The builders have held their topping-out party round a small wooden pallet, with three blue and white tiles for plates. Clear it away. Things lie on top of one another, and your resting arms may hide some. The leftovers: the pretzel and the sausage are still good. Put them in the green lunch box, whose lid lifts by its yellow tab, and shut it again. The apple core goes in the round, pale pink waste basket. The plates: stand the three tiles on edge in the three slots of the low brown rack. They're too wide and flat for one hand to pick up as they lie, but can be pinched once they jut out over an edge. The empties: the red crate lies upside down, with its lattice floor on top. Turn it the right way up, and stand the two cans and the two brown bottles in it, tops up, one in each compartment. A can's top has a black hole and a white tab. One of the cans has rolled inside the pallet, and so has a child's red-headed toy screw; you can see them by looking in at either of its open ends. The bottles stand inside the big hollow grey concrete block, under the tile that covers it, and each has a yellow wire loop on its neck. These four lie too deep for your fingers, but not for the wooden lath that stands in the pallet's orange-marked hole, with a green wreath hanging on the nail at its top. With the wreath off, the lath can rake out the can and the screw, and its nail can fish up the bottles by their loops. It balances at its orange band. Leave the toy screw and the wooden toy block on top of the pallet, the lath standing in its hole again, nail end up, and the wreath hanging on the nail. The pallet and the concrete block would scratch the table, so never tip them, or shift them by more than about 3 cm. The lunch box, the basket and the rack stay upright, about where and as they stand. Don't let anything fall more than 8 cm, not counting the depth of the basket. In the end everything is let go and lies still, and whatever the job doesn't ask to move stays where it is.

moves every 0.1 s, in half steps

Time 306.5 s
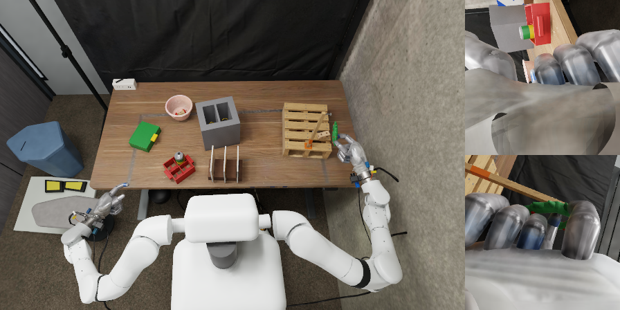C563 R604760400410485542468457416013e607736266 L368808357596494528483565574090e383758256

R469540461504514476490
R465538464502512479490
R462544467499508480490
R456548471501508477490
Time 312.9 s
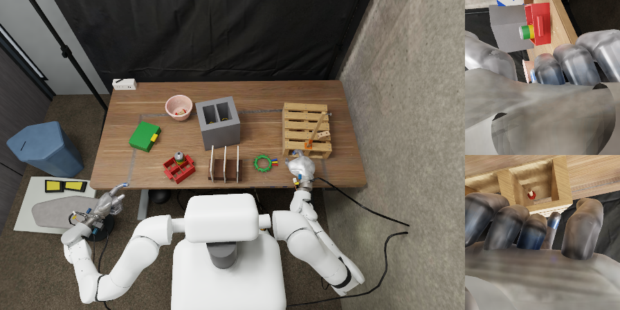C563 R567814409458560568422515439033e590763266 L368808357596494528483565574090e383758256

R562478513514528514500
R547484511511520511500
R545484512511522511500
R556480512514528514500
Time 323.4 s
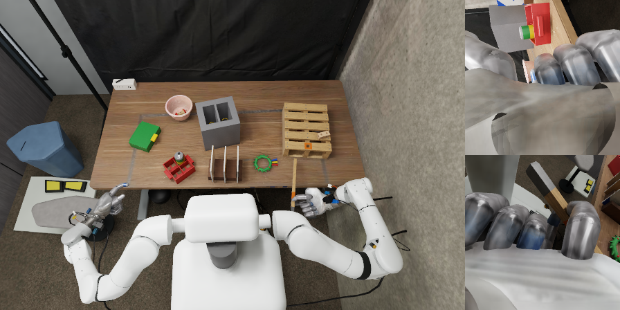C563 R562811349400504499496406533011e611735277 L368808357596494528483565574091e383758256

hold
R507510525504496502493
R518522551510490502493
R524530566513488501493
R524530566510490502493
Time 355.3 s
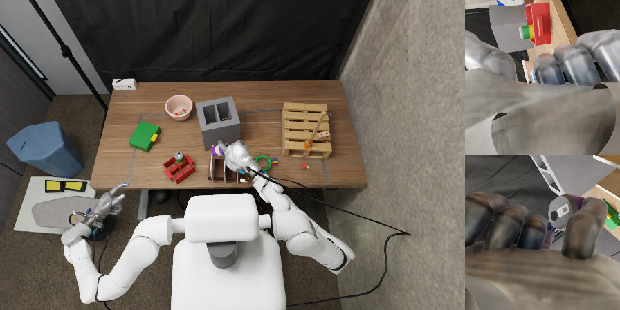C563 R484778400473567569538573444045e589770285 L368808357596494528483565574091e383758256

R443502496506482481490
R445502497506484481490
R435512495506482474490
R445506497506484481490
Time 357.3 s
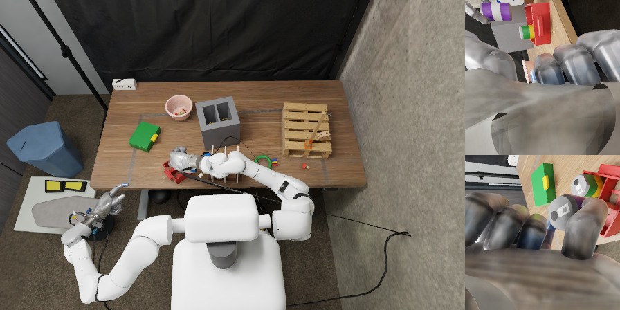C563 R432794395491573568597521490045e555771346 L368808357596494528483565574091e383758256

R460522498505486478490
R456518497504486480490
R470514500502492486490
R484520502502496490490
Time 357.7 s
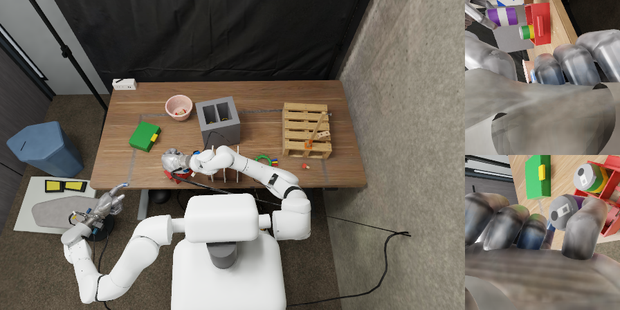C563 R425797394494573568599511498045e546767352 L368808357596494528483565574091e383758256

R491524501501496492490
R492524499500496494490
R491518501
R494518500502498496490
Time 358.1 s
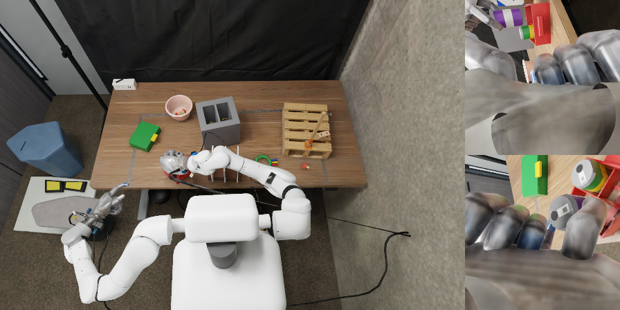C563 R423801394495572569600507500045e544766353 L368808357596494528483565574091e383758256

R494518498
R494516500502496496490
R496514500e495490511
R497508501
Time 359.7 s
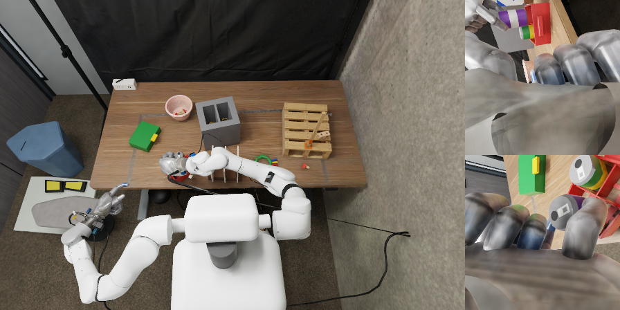C563 R422804394495572569600505502045e543765354 L368808357596494528483565574091e383758256

R502516501
R503524499
R502524496
R500518496
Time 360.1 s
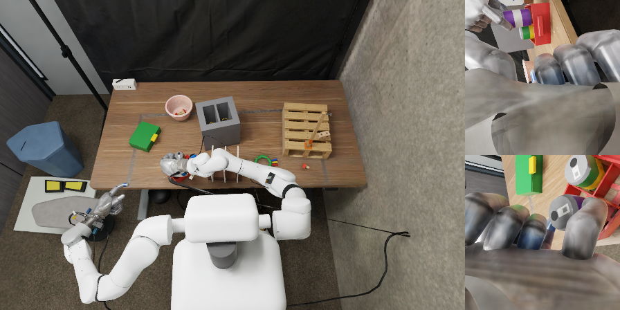C563 R422808394495572569600505502045e544766354 L368808357596494528483565574091e383758256

R498510488
R499506482
R500512485
R499520491
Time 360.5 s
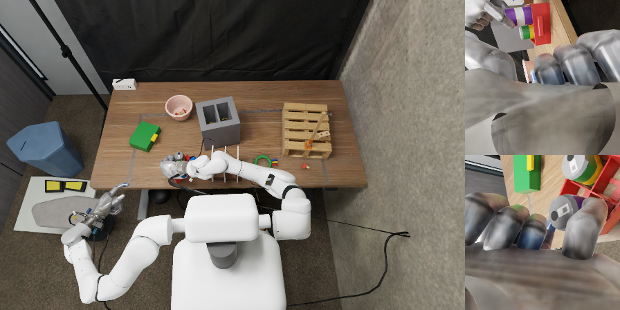C563 R422809392495572569600506502045e544767352 L368808357596494528483565574091e383758256

R501534498
R501542498
R503546499
R503546499
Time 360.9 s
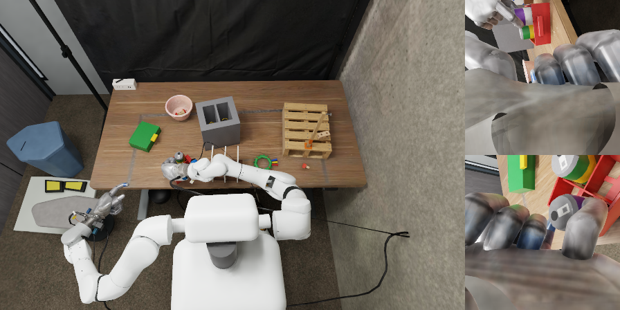C563 R421816393495572570600506502045e545768351 L368808357596494528483565574091e383758256

R503530497
R502514496
R499502497499500502517
R498500499501500503517
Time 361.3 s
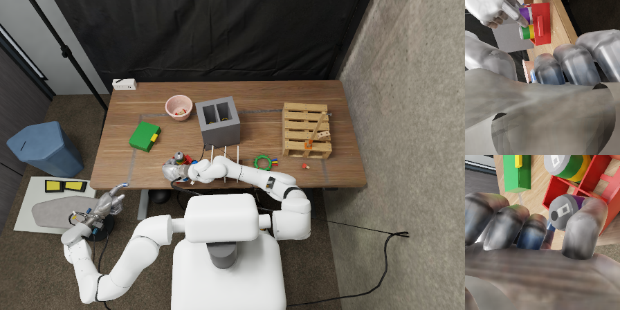C563 R422819393495572569600506502049e545769350 L368808357596494528483565574091e383758256

R501502498500500500514
R500502496
hold
hold
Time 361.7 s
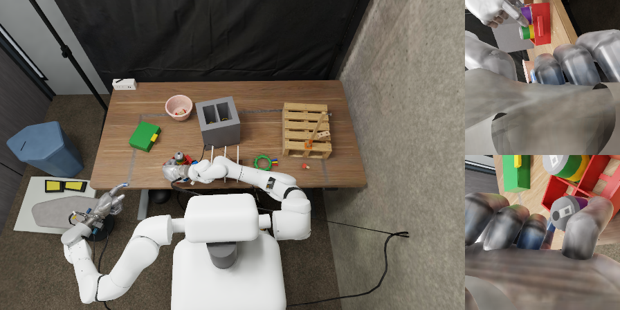C563 R422819392495572569600506502056e545769350 L368808357596494528483565574091e383758256

hold
R500480500
R500460500
R497444503
R497440507e501478524
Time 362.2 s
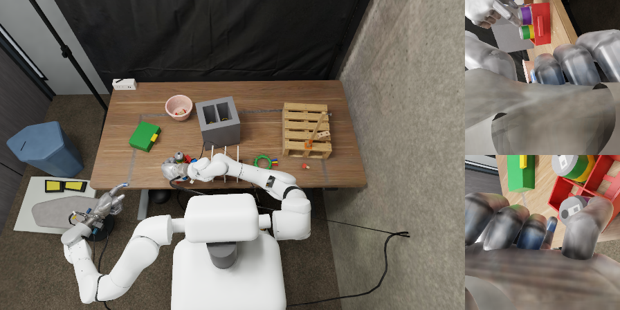C563 R422813391495573568600506502056e545768352 L368808357596494528483565574091e383758256

R498462506e503482519
R501484507
R504502502
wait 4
R540480503488510504500
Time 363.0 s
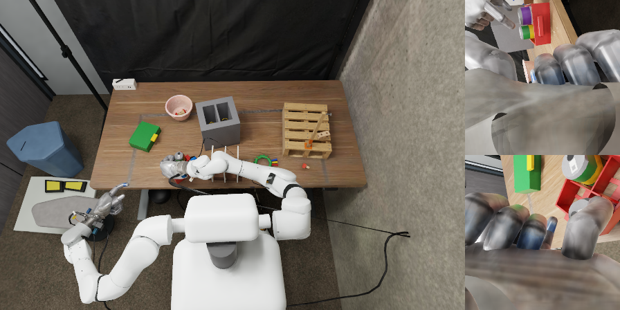C563 R423809392495574568600506501056e546766353 L368808357596494528483565574091e383758256

R578456506475520509500
R596440520473526513500
R595436522473528513500
R594438519472528510500
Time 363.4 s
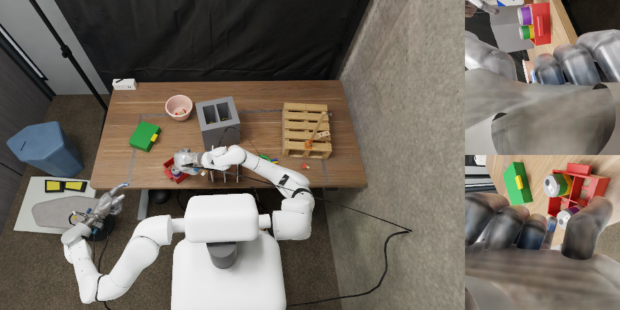C563 R441799392500586551598511483056e558766350 L368808357596494528483565574091e383758256

R594436519472526510500e574480494
R584446522478524511500e572476493
R575456522484522508500
R564464512484518508500
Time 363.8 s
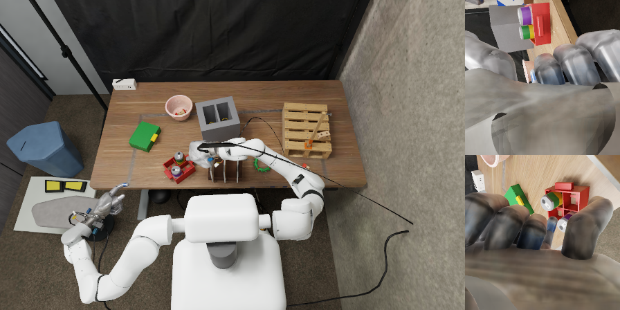C563 R457790394500594535593512466056e571763348 L368808357596494528483565574091e383758256

R566470512484518507496
R570476514484520507500
R566480514486520507500
R569486511489520506500
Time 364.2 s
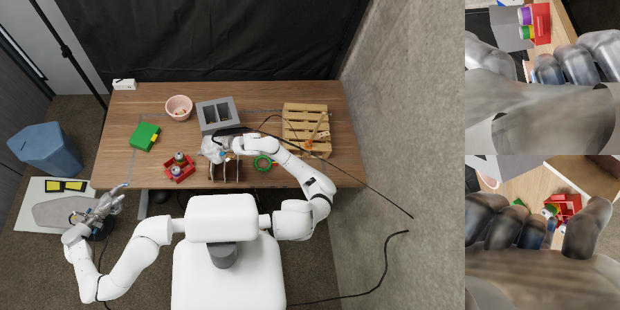C563 R468786395500597525588512455055e580761344 L368808357596494528483565574091e383758256

R572488510489520506500
R568492509489518506500e557476461
R568498509491520507500e558474453
R574504509491522505500
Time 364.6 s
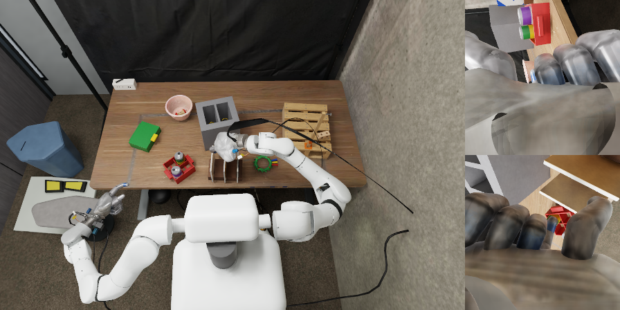C563 R483785397498599516580511441055e592756335 L368808357596494528483565574091e383758256

R569506505491520505500
R569512507493520506500
R570518508495520507500
R576522505496520505500
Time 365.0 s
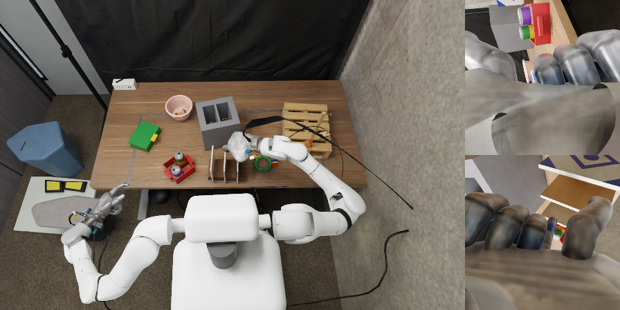C563 R497788398496599512571512430055e601752323 L368808357596494528483565574091e383758256

R574524505496522505500
R572528504496522505500
R573532502497520503500e527472435
R553524502497514501500e518480457
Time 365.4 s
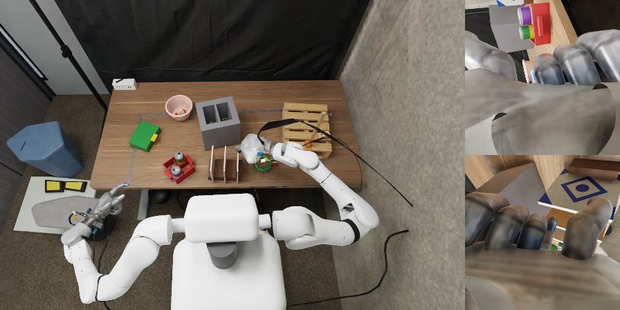C563 R510793399494599510561512421055e607747310 L368808357596494528483565574091e383758256

R554524505497516501500
R562524506498518504500
R573532506498522506500
R550522504498516504500
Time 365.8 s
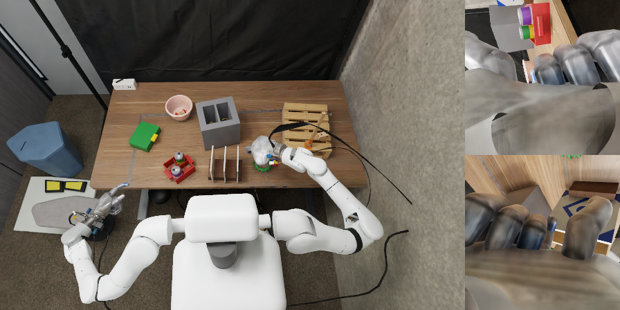C563 R521798400493599510551512415055e608747301 L368808357596494528483565574091e383758256

R551522502497514503495
R560522506498518504495
R575532507497522503500
R550522504497514503500
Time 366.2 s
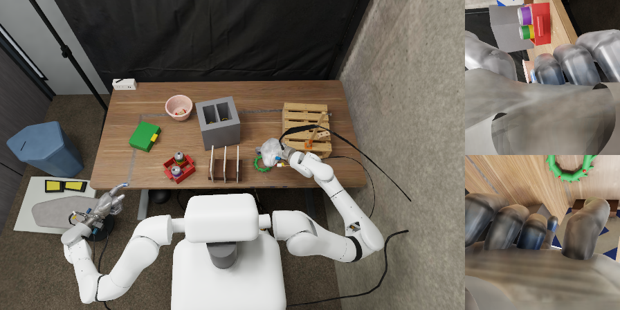C563 R532802400491599508541511410049e607749293 L368808357596494528483565574091e383758256

R552520504498514504500
R562524506498518504500
R574534505497522503500
R552522504498516504500
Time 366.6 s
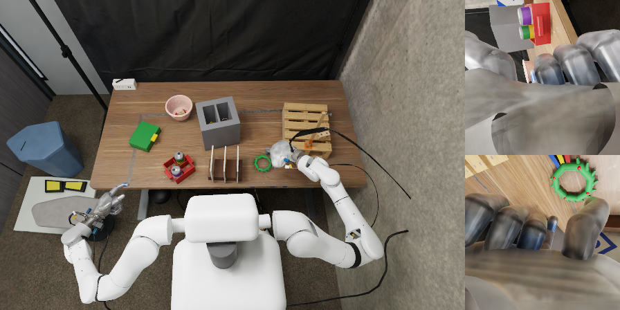C563 R543807401490599508531511405049e606750286 L368808357596494528483565574091e383758256

R553520502498514504500
R563524504498518504500
R576532505497522503500
R552522504498516504500
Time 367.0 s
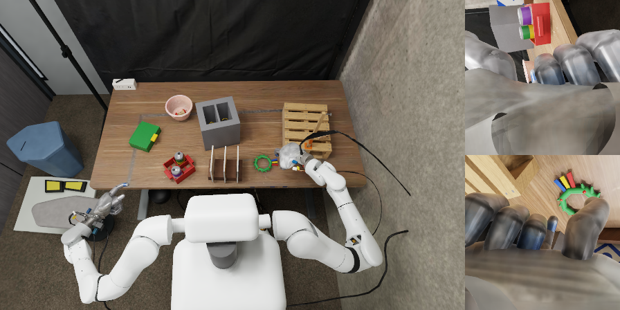C563 R554812402488599508520510402049e604751282 L368808357596494528483565574091e383758256

R552520504498514504500
R561524504498518504500
R574532505497522503500
R553522502497514503500
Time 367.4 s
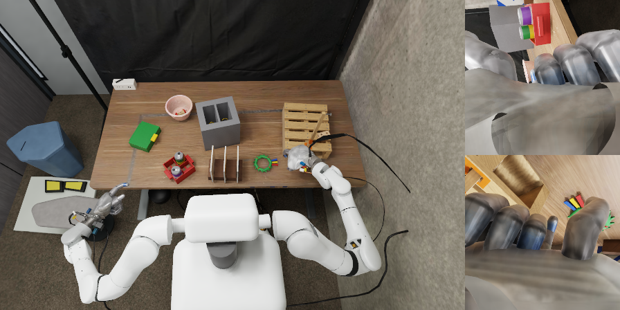C563 R565817402487599508508509401049e603753279 L368808357596494528483565574091e383758256

R555522503498514504500
R563524504498518504500
R570530503497522503500
R553522502499516502500
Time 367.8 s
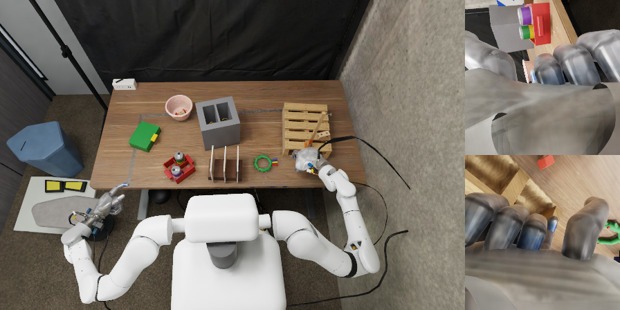C563 R575821403485599508498507400049e602754278 L368808357596494528483565574091e383758256

R544518503499512502500
R542516502499512502500
R538514503498512504500
R531510504499510502500
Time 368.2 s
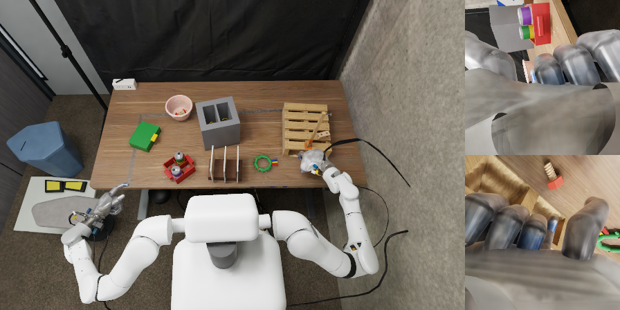C563 R583825403484598508490506401049e601754277 L368808357596494528483565574091e383758256

R526508504499508502500
R521506502
R519506501501504503500
R516504502500504500500
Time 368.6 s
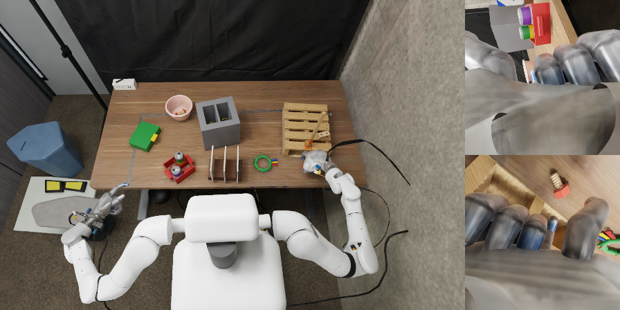C563 R586826404483598508487506401049e601755278 L368808357596494528483565574091e383758256

R518504503500506500500
R516504502499506502500
R513504501
R508502501
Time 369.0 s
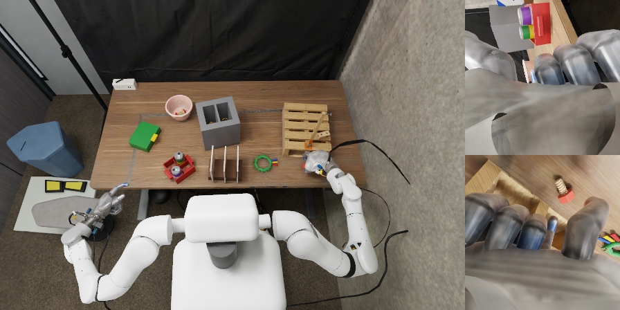C563 R589827404483598508484505401049e601755278 L368808357596494528483565574091e383758256

R504500502
hold
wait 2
R502522505502504501495
R500542511502506501495
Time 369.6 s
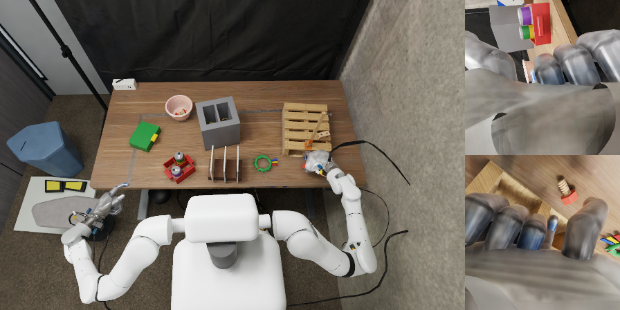C563 R589829405483598509483506402045e601756279 L368808357596494528483565574091e383758256

R498554510
R495550511
R499530508498502499460
R497512501498500499460
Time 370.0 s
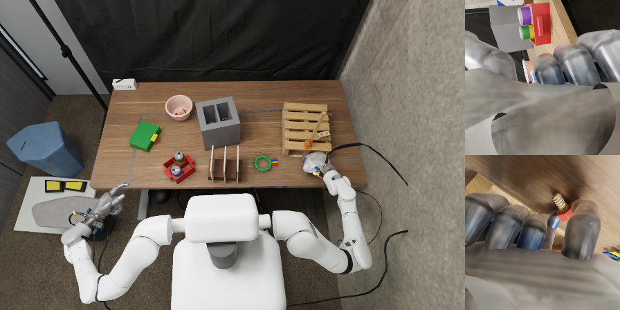C563 R589837407483598509481505402022e599759281 L368808357596494528483565574091e383758256

R499502502500500500482
R498502499500500500482
R500502500500500500482
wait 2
R499480491
R499456487
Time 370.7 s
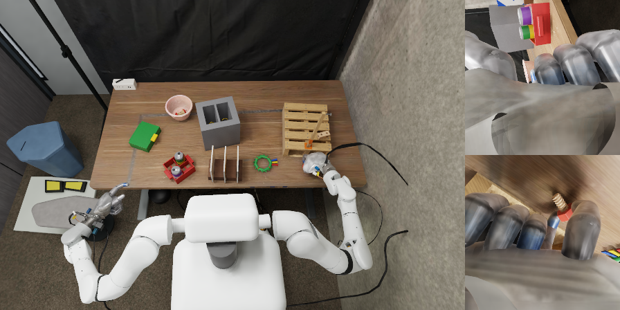C563 R589836406483598508481505402022e599759281 L368808357596494528483565574091e383758256

R504440486
R505436489
R505462493
R504484500
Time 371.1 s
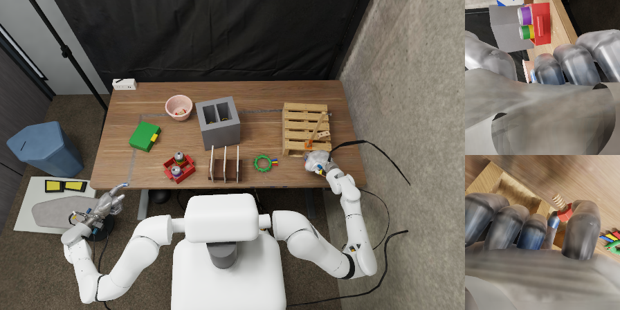C563 R589826404483598509481505402022e600755276 L368808357596494528483565574091e383758256

R503496499
hold
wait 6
R472472521504506484490
R442446541508512471490
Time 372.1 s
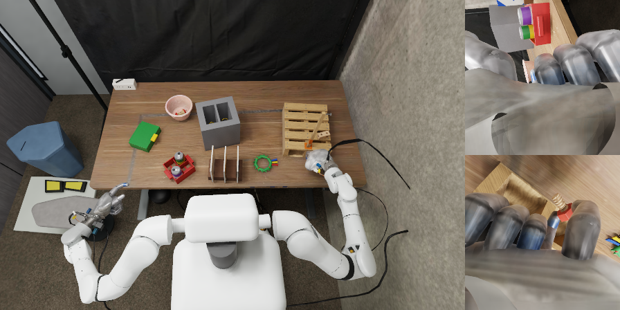C563 R589823406492599510477508403022e599757276 L368808357596494528483565574091e383758256

R409424553510510472490
R404426555509510473490
R421440560507510479490
R430454560501508487490
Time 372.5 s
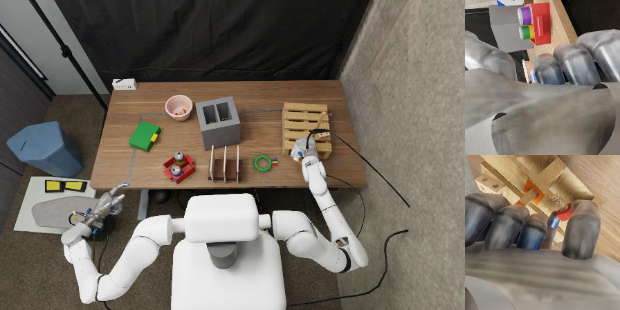C563 R575811416512598513470516406022e597762284 L368808357596494528483565574091e383758256

R453468550499506491490
R469476559498504495490
R482484569494508500490
R493484569496508500490
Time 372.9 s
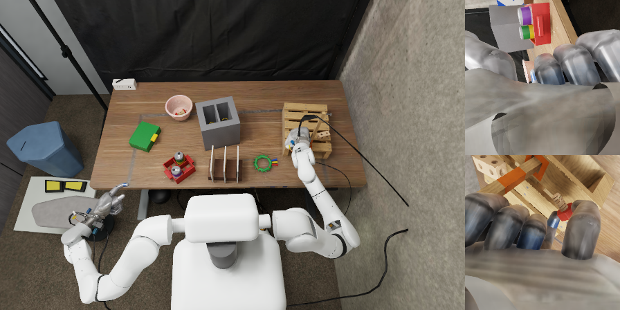C563 R571808426515598509466514407022e595766299 L368808357596494528483565574091e383758256

R500488574495508502490
R506500574489508506490
R507500577490508509490e486490592
R510508560494508504490
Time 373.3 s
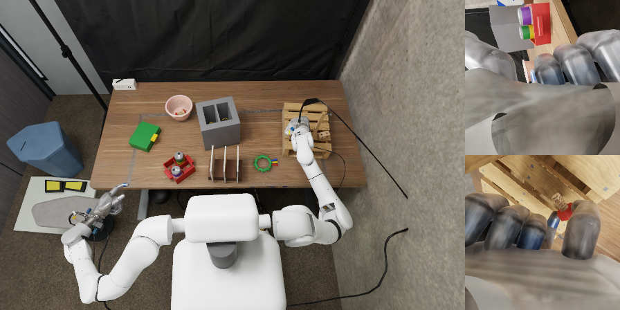C563 R571807439511599502460506409021e592766316 L368808357596494528483565574091e383758256

R508522542496506500490
R502538520
R499542508
R500528500
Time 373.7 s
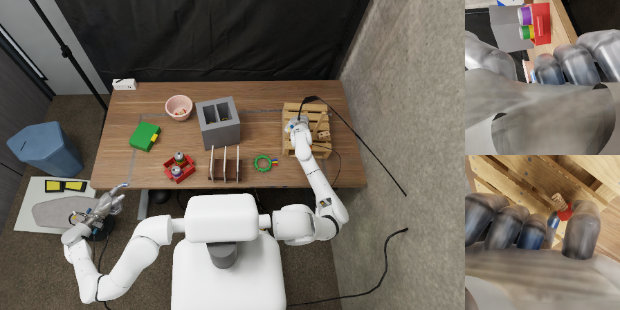C563 R572813445510599500457504410021e589767321 L368808357596494528483565574091e383758256

R499514497
R500504500500500500522
R500502500500500500522
R501502498498500499516
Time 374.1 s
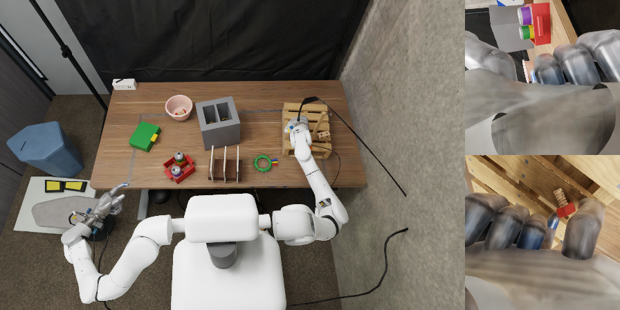C563 R572814445510599500457504410036e589767321 L368808357596494528483565574091e383758256

hold
hold
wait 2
R497478501
R494460500
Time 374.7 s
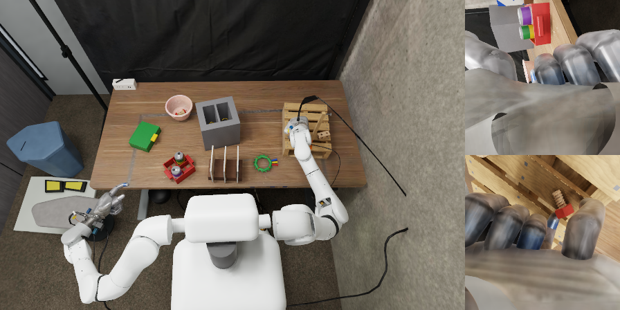C563 R572813444511599498457503410037e589767321 L368808357596494528483565574091e383758256

R490444504
R491442505
R494462504
R498482504e510490502
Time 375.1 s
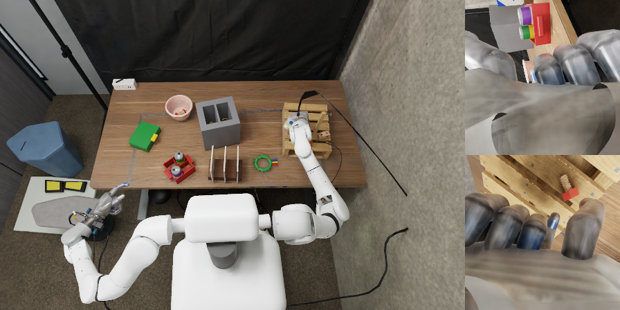C563 R570804444511599499457504410037e590765323 L368808357596494528483565574091e383758256

Re509492499
hold
hold
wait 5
R501498483503488488500
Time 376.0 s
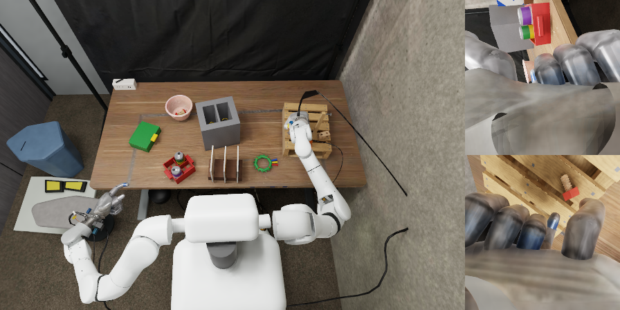C563 R570804444512599500459505409037e592764322 L368808357596494528483565574091e383758256

R503496467505478476500
R505500457504474469500
R503500456504474469500
R503498456505474467500
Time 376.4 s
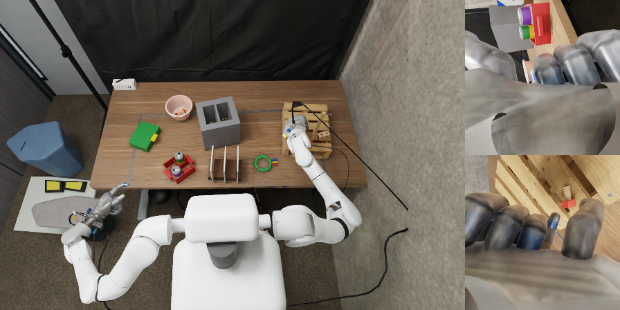C563 R571802437531595508477515404037e599759315 L368808357596494528483565574091e383758256

R504500454505474467500
R503502456506474470500
R505502457506474470500
R509502458505474472500e536444461
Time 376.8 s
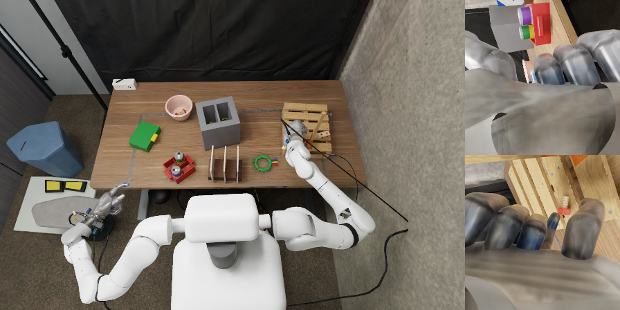C563 R571802429548585520500523403037e605751306 L368808357596494528483565574091e383758256

R508504460507474473500e531446461
R511502463510474472500
R509508463509474473500
R512506466511474472500
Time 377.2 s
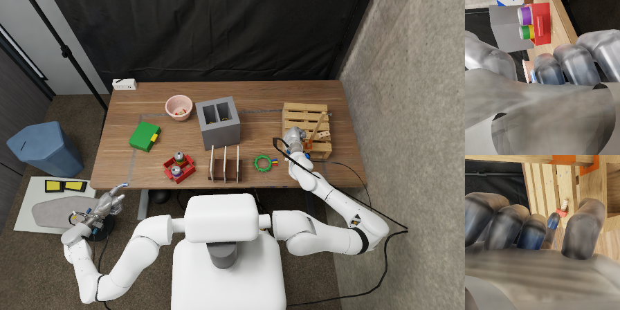C563 R572801424558574535521528406037e610741300 L368808357596494528483565574091e383758256

R516508467513474473500e504490439
R515510469512474477500e498502432
R524514469511476479500
R525510476514476476500
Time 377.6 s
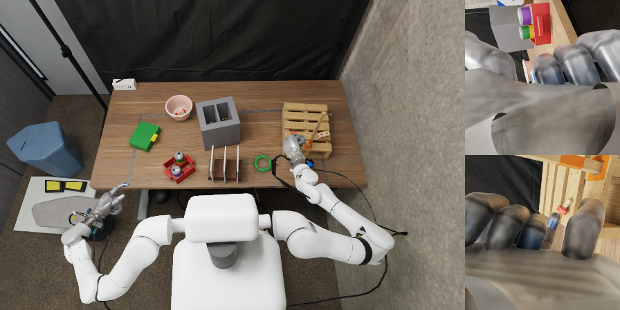C563 R574801419560555558548533418037e611739288 L368808357596494528483565574091e383758256

R527512477515476478500
R527514477515476478500
R530514480515476478500
R529514482515476478500
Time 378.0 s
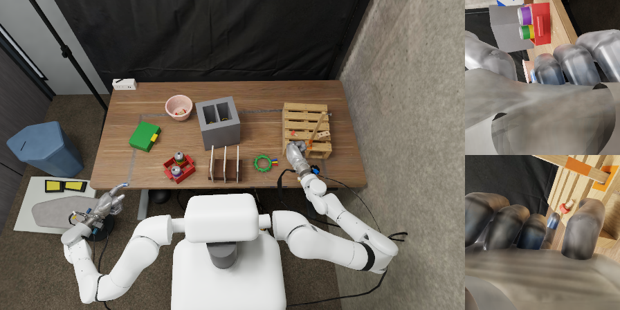C563 R576801416554538575568534435037e611737282 L368808357596494528483565574091e383758256

R532512485516476476500e493508480
R531514489518476477500e494514489
R532516491517476479500
R532514496517474479500
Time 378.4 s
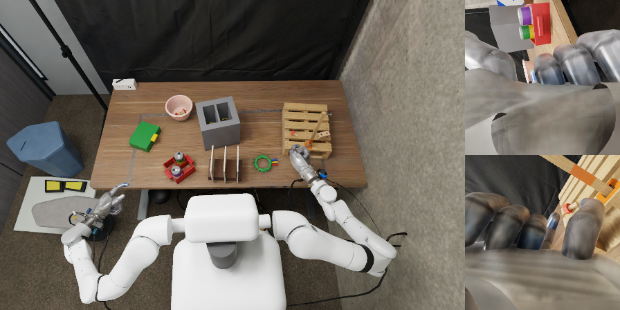C563 R579802414544521587582530452037e610738280 L368808357596494528483565574091e383758256

R535514499516476476500
R537514505518476477500
R534514507518476477500
R535514510517478479500
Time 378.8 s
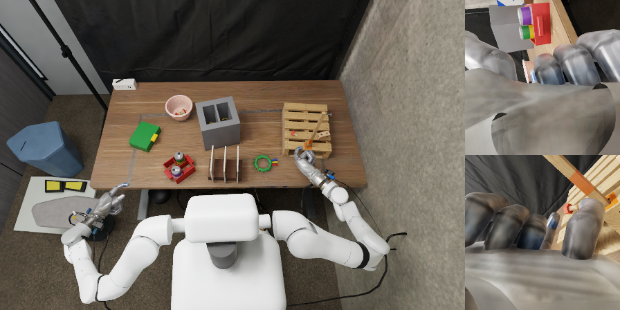C563 R584804414525501597595520475037e608745285 L368808357596494528483565574091e383758256

R530510510516482483500
R526508511512486486500
R522508509512488488500
R520506508512486488500
